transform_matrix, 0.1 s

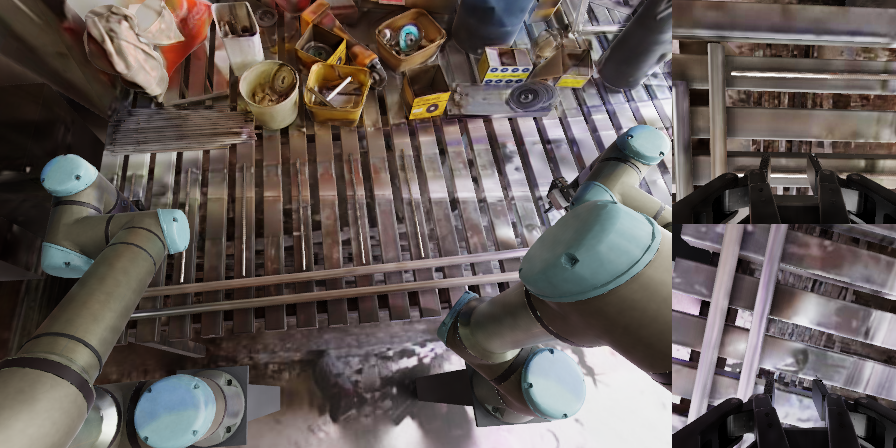R 368 -513 85, -1 0 -100, 96 26 -1, 40. L 370 473 95, 0 0 -100, 100 3 0, 39. Camera 13 50 976, 39 -3 -92, -7 -100 0
right matrix: -0.265 0.964 -0.006 0.368 0.964 0.265 0.002 -0.513 0.003 -0.005 -1.000 0.085; gripper: 0.040
left matrix: -0.028 1.000 0.002 0.370 1.000 0.028 -0.001 0.473 -0.001 0.002 -1.000 0.095; gripper: 0.039

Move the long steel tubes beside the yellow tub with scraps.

right matrix: -0.138 0.990 -0.007 0.304 0.990 0.138 -0.005 -0.549 -0.004 -0.008 -1.000 0.076; gripper: 0.039
left matrix: -0.028 1.000 0.003 0.370 1.000 0.028 -0.001 0.473 -0.001 0.003 -1.000 0.095
